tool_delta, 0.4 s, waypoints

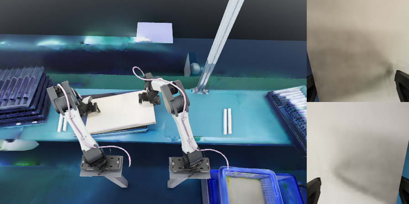R -25 1012 583, -25 97 -1, 96 25 9, 90. L -396 1072 539, 37 93 7, 92 -37 14, 90. Camera 1141, 1 86 51, 100 -2 0

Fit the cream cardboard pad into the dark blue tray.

R517477498510502497500 L517531505486496497499
